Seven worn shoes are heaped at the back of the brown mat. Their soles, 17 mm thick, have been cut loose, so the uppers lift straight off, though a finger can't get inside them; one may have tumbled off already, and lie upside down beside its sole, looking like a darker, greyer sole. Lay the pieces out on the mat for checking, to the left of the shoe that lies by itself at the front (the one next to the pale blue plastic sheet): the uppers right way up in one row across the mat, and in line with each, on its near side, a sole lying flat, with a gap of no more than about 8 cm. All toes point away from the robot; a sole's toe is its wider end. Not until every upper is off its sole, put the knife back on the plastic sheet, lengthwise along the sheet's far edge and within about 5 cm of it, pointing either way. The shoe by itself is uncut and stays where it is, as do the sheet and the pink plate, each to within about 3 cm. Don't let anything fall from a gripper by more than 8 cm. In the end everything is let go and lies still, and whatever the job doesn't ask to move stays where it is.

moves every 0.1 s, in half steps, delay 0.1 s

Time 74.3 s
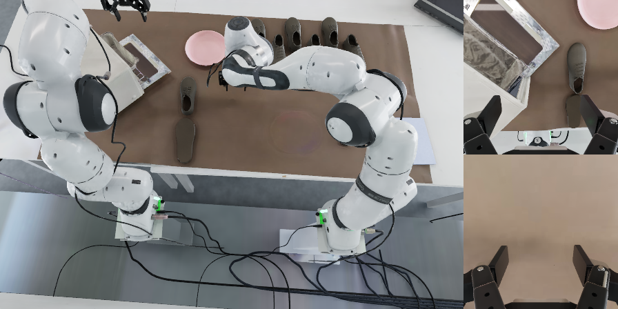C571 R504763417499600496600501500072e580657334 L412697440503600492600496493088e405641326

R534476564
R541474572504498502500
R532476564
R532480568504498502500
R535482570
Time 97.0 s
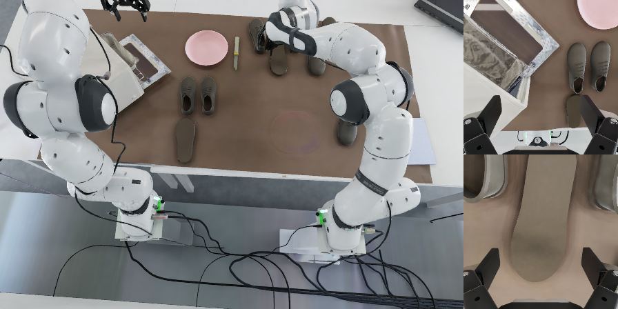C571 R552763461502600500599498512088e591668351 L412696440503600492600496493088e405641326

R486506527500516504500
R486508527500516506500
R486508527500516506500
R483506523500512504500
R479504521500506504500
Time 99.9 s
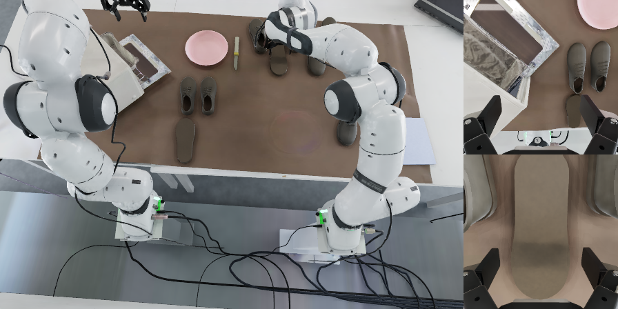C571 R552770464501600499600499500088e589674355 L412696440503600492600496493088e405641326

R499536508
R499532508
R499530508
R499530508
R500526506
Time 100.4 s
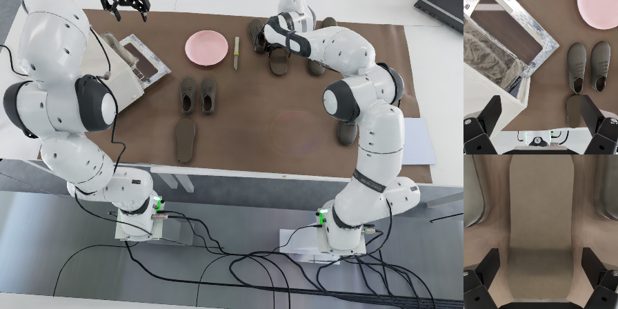C571 R552774464501600499600499500088e589675355 L412696440503600492600496493088e405641326

R500522506
R498516506
R498512506
R499512508
R500510506
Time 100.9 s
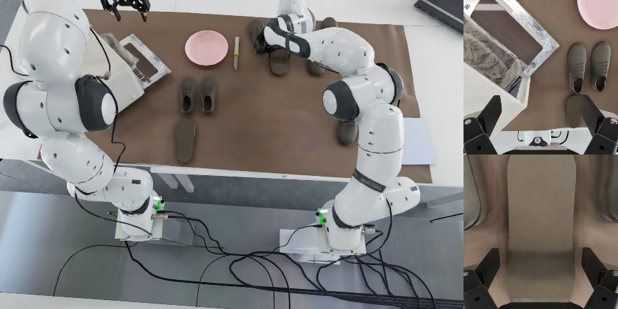C571 R552775465500600499600500500088e589676356 L412696440503600492600496493088e405641326

R500508504
R500504502
hold
hold
hold
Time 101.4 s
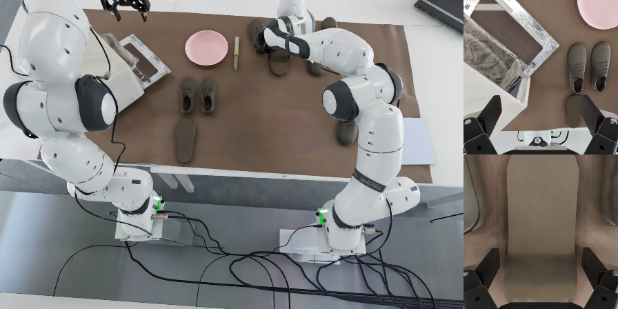C571 R552777465500600500600500500088e589676356 L412696440503600492600496493088e405641326

R500498500500502500460
R502498500500502500460
R500498500500502500460
R500498500500502500460
R500450500500502500460
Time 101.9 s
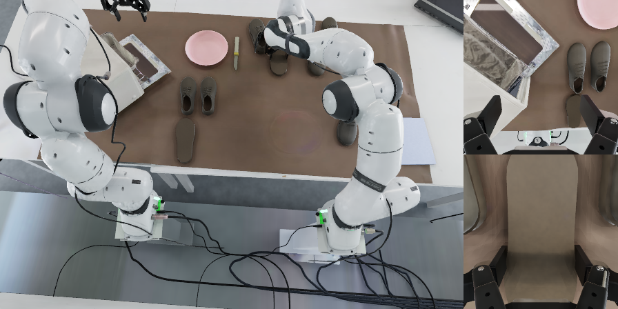C571 R552777465500600500600500500071e589676356 L412696440503600492600496493088e405641326

R500402500500502500460
R500404498500500500460
R500420496
R500454494
R498480494
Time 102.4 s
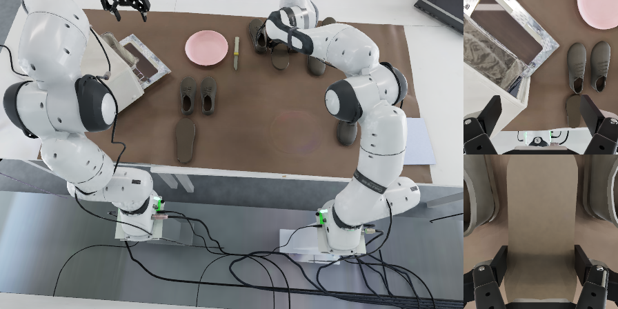C571 R552765466500600502600500500071e589673354 L412696440503600492600496493088e405641326

R498494496
R498494496
R496494498
R496492500
R496492502
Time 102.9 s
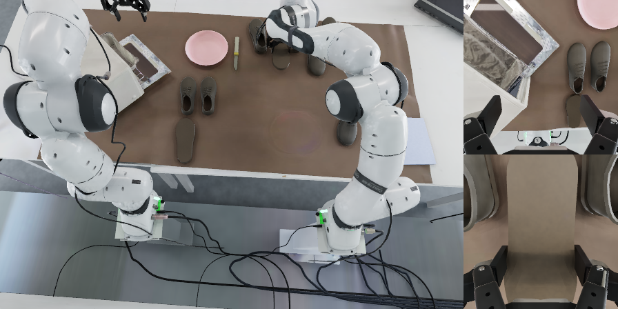C571 R552765465500600500600500500071e589672353 L412696440503600492600496493088e405641326

R496494502
R498498502
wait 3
R498502500
hold
R476478473500498500490
R456454445500494500490
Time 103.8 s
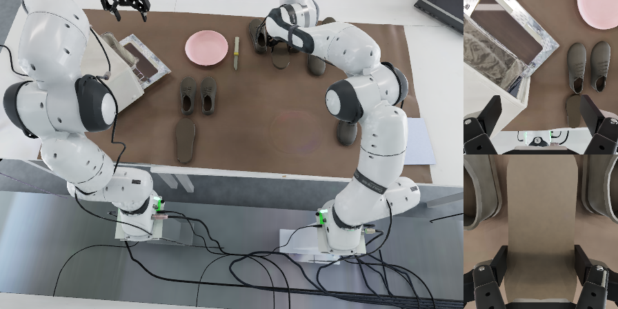C571 R551764465500600500600500500071e589671353 L412696440503600492600496493088e405641326

R449456429500478500490
R453462419500464498490
R464478414500452496490
R475492415502446494490
R479498421504444494490
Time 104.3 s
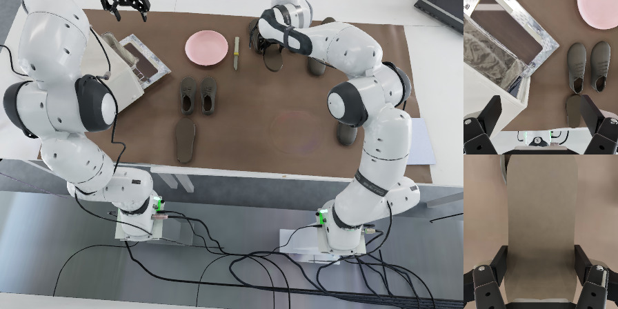C571 R539758455497600498598503522071e588666348 L412696440503600492600496493088e405641326

R479500425506444494490
R479500427506442494490
R481498429507442492490
R482498431509442491490
R484498433509442491490
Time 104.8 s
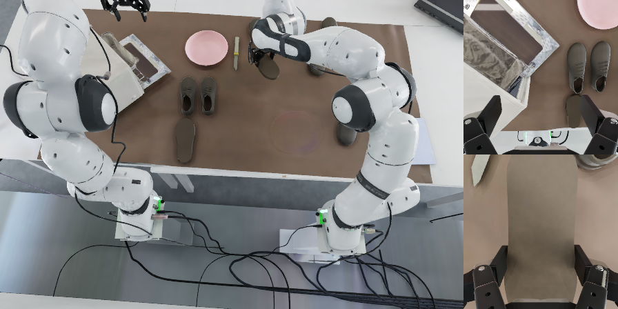C571 R530759444496600496584505555071e588661343 L412696440503600492600496493088e405641326

R484498433509442491490
R486498433509442491490
R486498433509442491490
R486498433510442493490
R486498435512442493490
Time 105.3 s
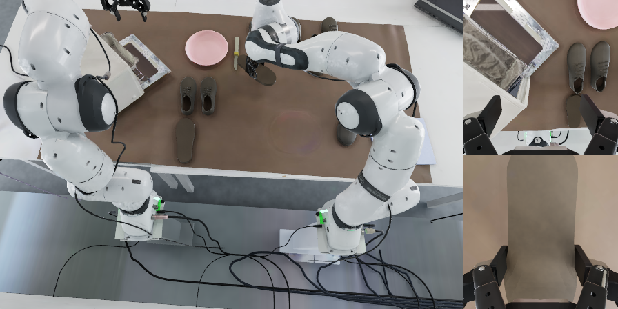C571 R522758432496600496559506581071e588657339 L412696440503600492600496493088e405641326

R486498435512440493490
R486500435512440493490
R488500437512442493490
R488500437512442493490
R488500439512442493490
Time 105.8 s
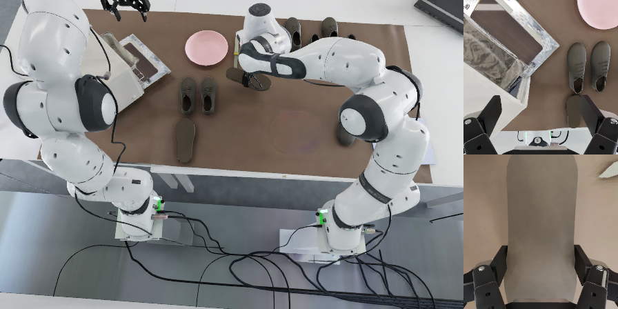C571 R514758422496600496526505597071e587654335 L412696440503600492600496493088e405641326

R488500439512442493490
R486500439512442493490
R486500439512440493490
R486500441512440493490
R486500441512442493490
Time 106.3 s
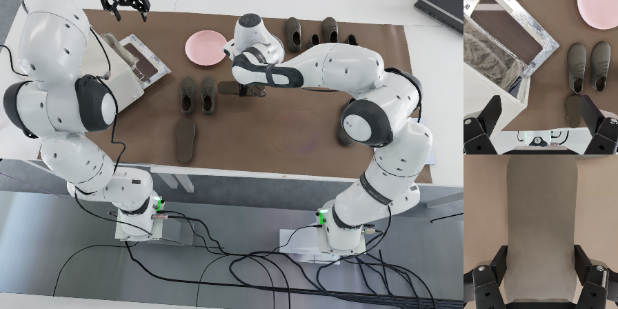C571 R505758410496600495489504599071e587652331 L412696440503600492600496493088e405641326

R486502443512442493490
R486504443512442493490
R486504443514440493490
R486504443514440495490
R484504443514442495490
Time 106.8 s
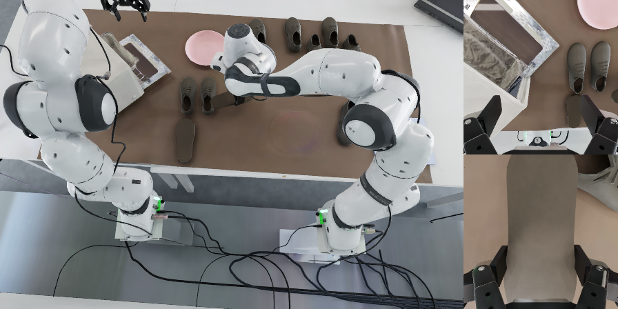C571 R497758400497600494454503589071e586651329 L412696440503600492600496493088e405641326

R486504445514442495490
R486504445514442495490
R484504445512440495490
R485506447512440495490
R485506447514440495490
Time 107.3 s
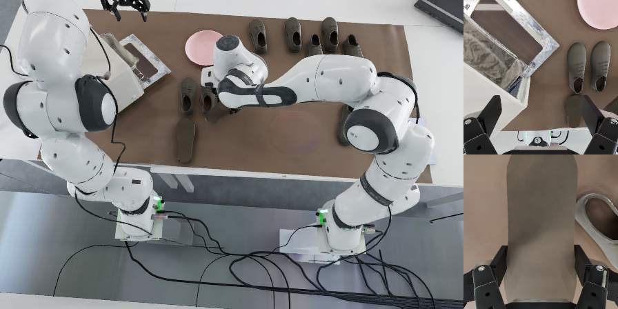C571 R489758388497600494425501566071e584651327 L412696440503600492600496493088e405641326

R485508447514442495490
R483508447514442495490
R481508447512442495490
R481510449512440497490
R479512449512440497490
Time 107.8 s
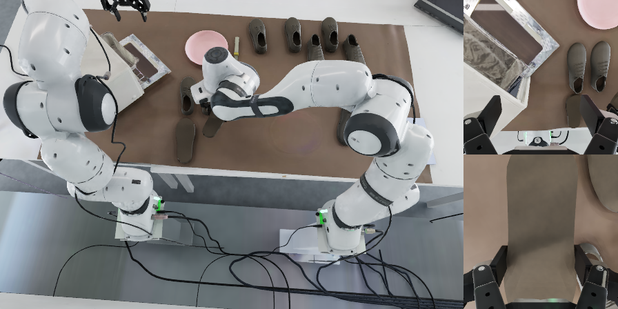C571 R482758377497600495407499536071e582650326 L412696440503600492600496493088e405641326

R479516451512440497490
R475518452512442495490
R468532446510454495490
R464542440510466495490
R464548444508476497490
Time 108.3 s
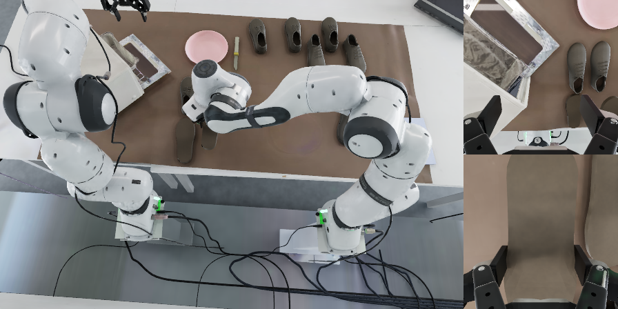C571 R475759366499600496400499505071e580651325 L412696440503600492600496493088e405641326

R476558465508484497490
R487562487508492499490
R498564502510496499490
R505560508510500499490
R506554508510500497490
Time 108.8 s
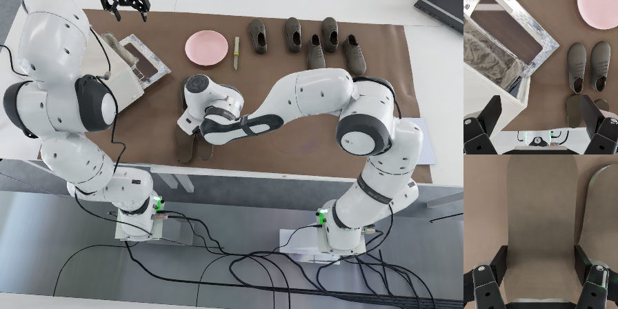C571 R471767361499600495400499498071e577654328 L412696440503600492600496493088e405641326

R508544503510500497490
R508538501512500497490
R508534501512502497490
R508532501512502497490
R508534501512502497490
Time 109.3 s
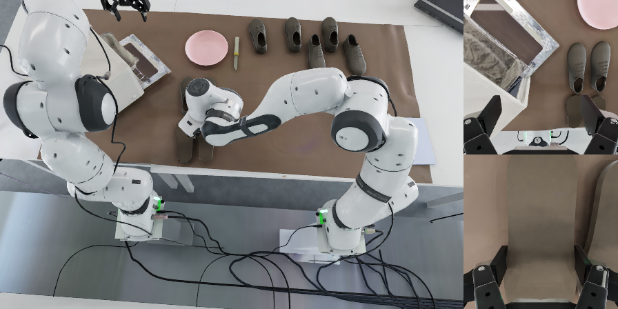C571 R471772361499600494400499498071e575657331 L412696440503600492600496493088e405641326

R508530501512502497490
R510526501512500497490
R510520501512500497490
R510518501512500497490
R510516503512500499490
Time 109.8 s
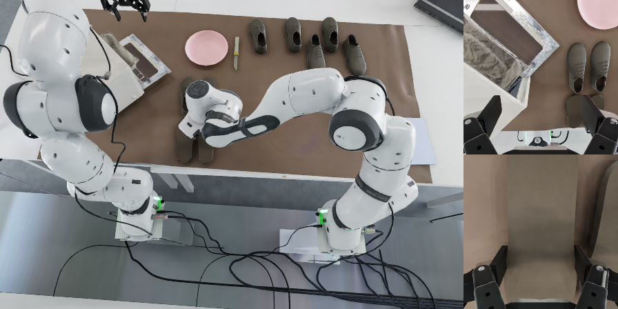C571 R471774361499600494400499498071e574657331 L412696440503600492600496493088e405641326

R510516503512502499490
R510514499510502497490
R510506499506500498490
R508498499
R508496499
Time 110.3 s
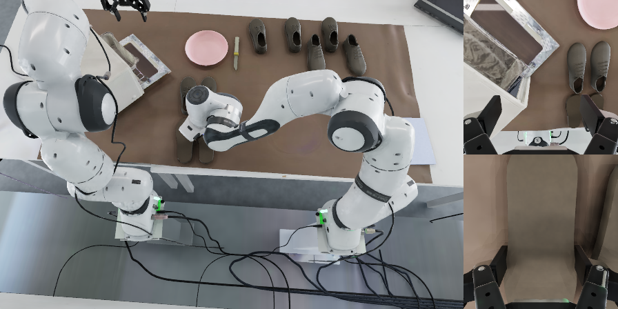C571 R471777361500600499400500499071e574657331 L412696440503600492600496493088e405641326

R508496499
R506496500
R504496502
R502496502
R500496502
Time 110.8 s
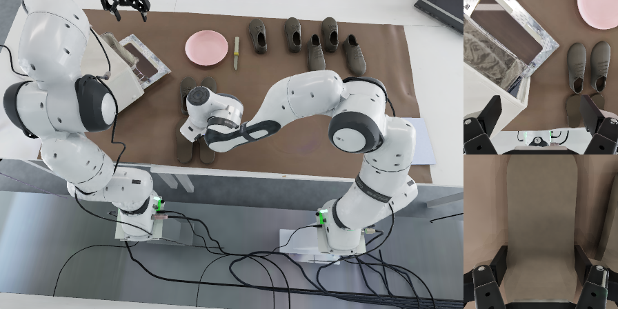C571 R472777361500600499400500498071e574657330 L412696440503600492600496493088e405641326

hold
hold
hold
hold
R498500500500500500514
R498500500500500500510
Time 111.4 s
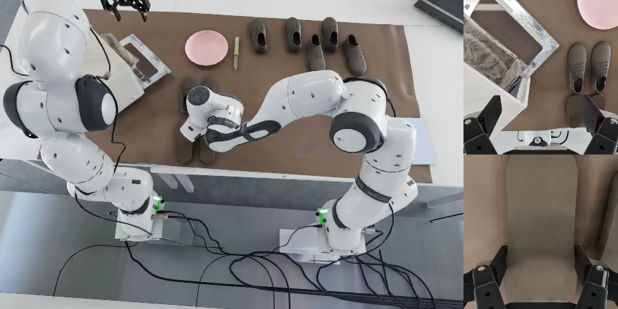C571 R472776361500600500400500498071e574656330 L412696440503600492600496493088e405641326

R498498500500500500510
R498498500500500500505
R500478500
R500456500
R518436531498504500500
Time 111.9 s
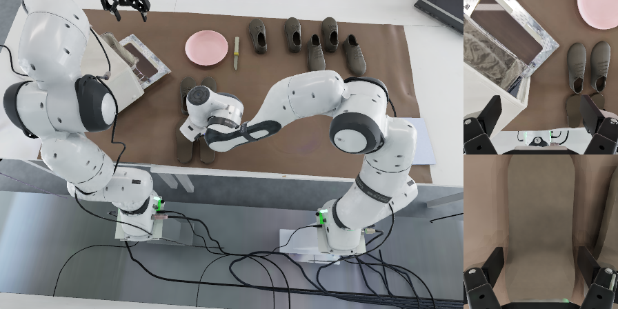C571 R472774362500600501400500498080e575655329 L412696440503600492600496493088e405641326

R534422560496508500500
R541434572492524501500
R539450572490536501500
R532470560490546501500
R526482554490552501500
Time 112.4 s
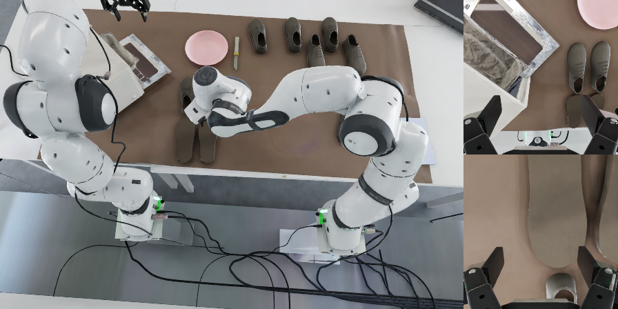C571 R479763376500600502401500514081e580652327 L412696440503600492600496493088e405641326

R523490551490556503500
R523490553488556503500
R526492554490558503500
R526492556490558503500
R524492557490558503500
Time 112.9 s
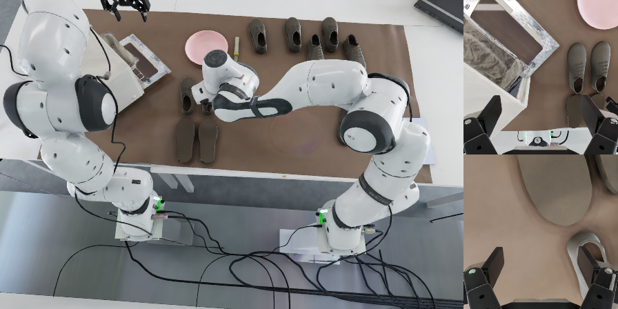C571 R486761388499600501412499548081e582652328 L412696440503600492600496493088e405641326

R524494555490558503500
R522494555490558505500
R522496555490558505500
R522498557488558505500
R520500557488558507500
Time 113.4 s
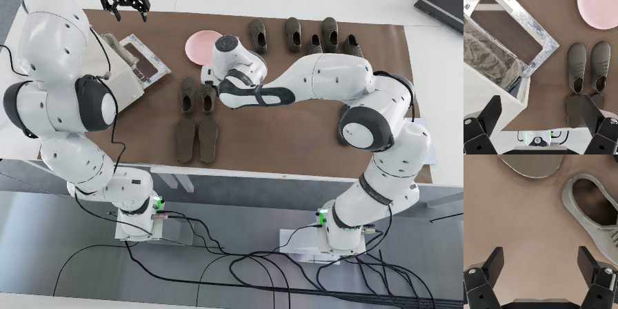C571 R493760400498600501435498576081e583652330 L412696440503600492600496493088e405641326

R518502559488558507500
R516504559490558507500
R514506559490558507500
R512510559490558507500
R510510561490556507500
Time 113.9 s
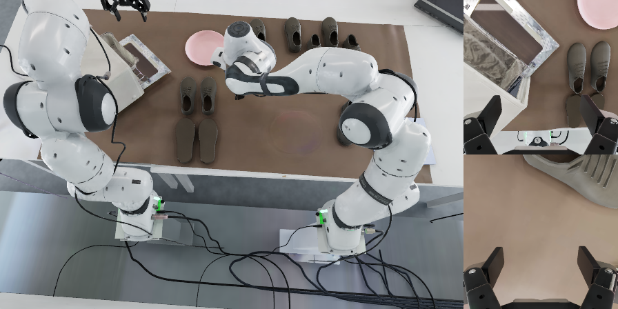C571 R500758412496600502468497595081e585653332 L412696440503600492600496493088e405641326

R510512563491556509500
R510512565491558509500
R510512565491558509500
R510512567491558509500
R508514566491556509500
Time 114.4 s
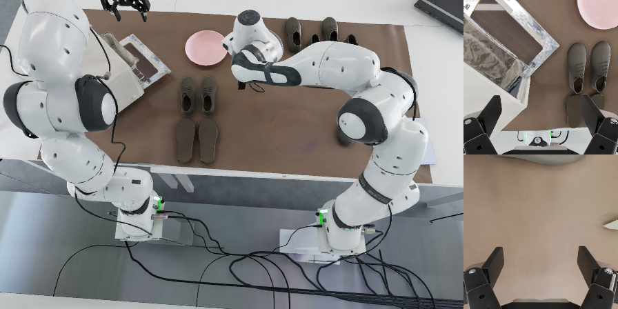C571 R507757424494600504504496600081e585655335 L412696440503600492600496493088e405641326

R508514566493556508500
R508514566493556508500
R508514568493558508500
R508514568493558508500
R508514568493558508500
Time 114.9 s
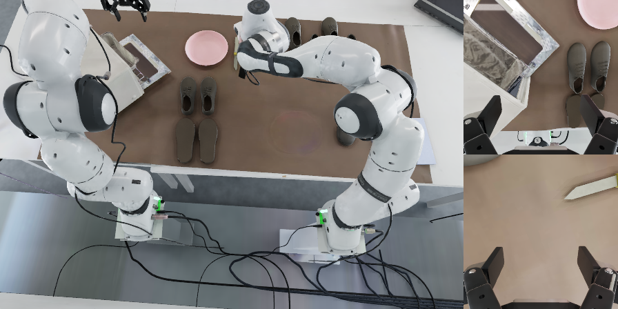C571 R513756437493600507539496592081e586658338 L412696440503600492600496493088e405641326

R508516568494556506500
R506516566494556506500
R506516566494556506500
R506516566494556506500
R506516568494556506500
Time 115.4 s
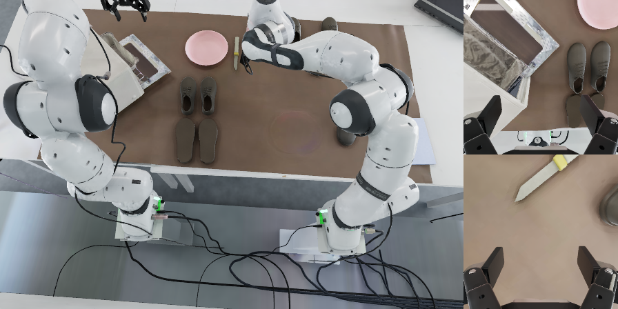C571 R520755449494599511570496571081e585661342 L412696440503600492600496493088e405641326

R506518568494556506500
R506518570494556506500
R506520570494556506500
R506520570496556506500
R507520572496556506500
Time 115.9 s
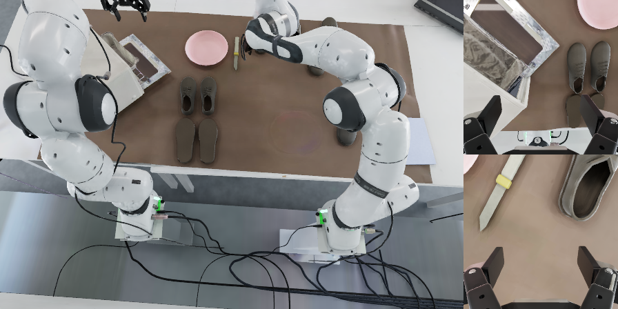C571 R527754462496599514591497541081e583667347 L412696440503600492600496493088e405641326

R504520570496554504500
R495522550496538504500
R491526547496524504500
R489528541496514504500
R492528539494510504500
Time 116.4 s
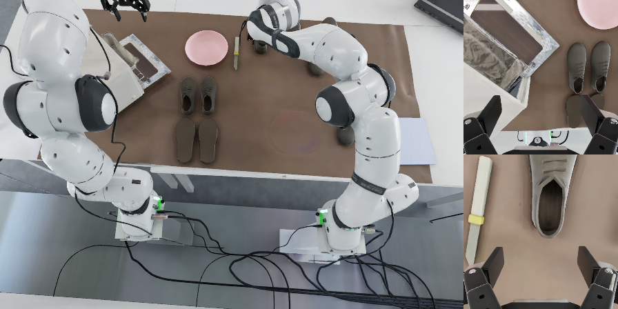C571 R531754471499599516598498519081e582674352 L412696440503600492600496493088e405641326

R492528537494508504500
R490528531494508504500
R488528527496506504500
R488528525496506504500
R489526521496504504500
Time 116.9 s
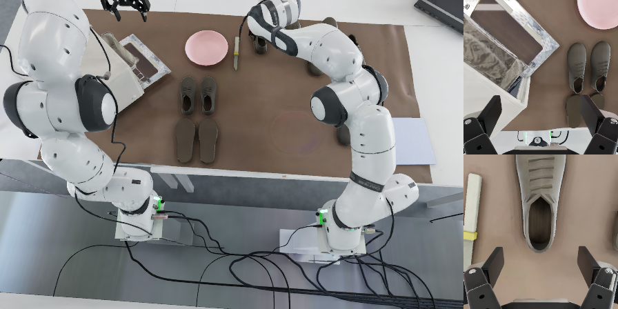C571 R533755476500599516599497515081e581681356 L412696440503600492600496493088e405641326

R491526521494504504500
R491526517494504504500
R489526513494502506500
R485526509494502506500
R484526503494502506500
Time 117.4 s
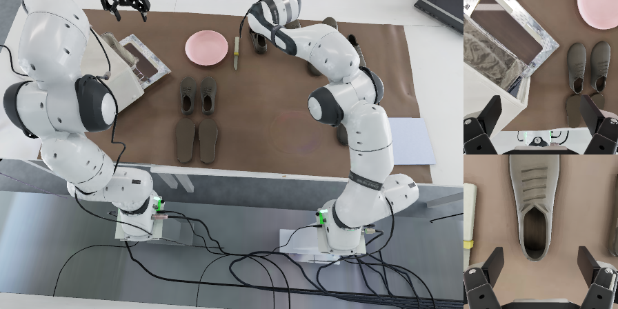C571 R534755479500599516599497513081e580685358 L412696440503600492600496493088e405641326

R484524501494500504500
R484524499494500504500
R486520501
R488512505
R490502505
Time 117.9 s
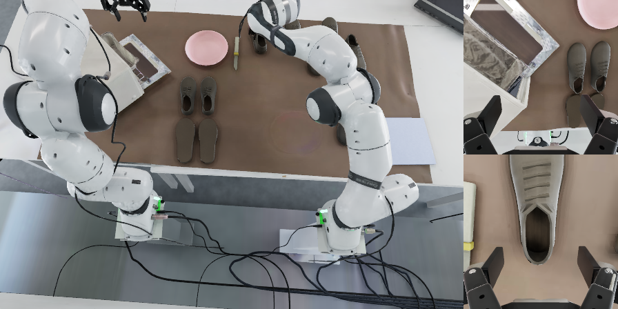C571 R533759479499599513599500512081e580688359 L412696440503600492600496493088e405641326

R494496500
R496492498
R500494496
R502496496
R504498496
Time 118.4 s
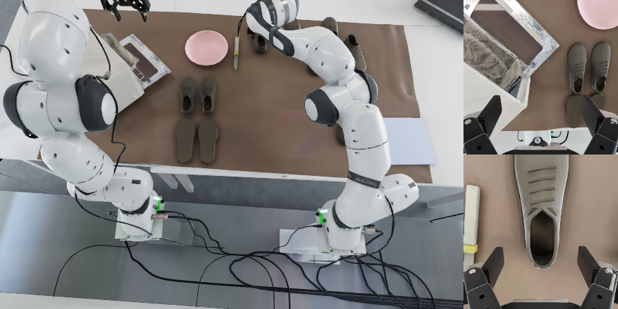C571 R531758480498599514599500513081e579690360 L412696440503600492600496493088e405641326

R504500496
R504500496
R504500496
R504500496
R504500496
R504500496
R504500496
R504518496
R504534498
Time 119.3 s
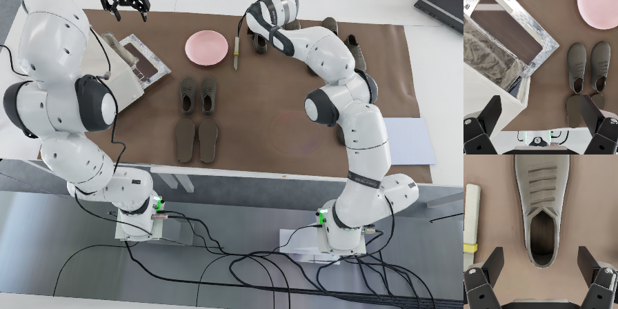C571 R532759479498599513599500513081e579690360 L412696440503600492600496493088e405641326

R502544500
R500544504
R498540506
R497532508
R497528508
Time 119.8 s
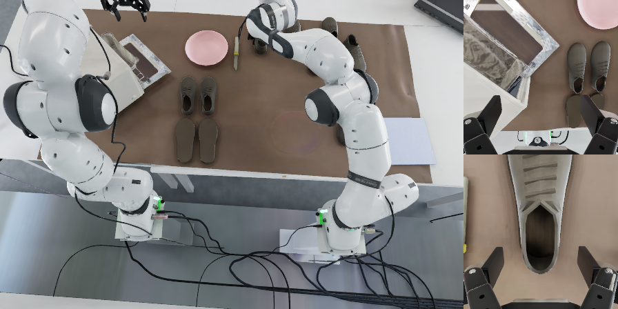C571 R532765478499599512599499514081e579689360 L412696440503600492600496493088e405641326

R497526510
R497526510
R495526512
R495522512
R495516512
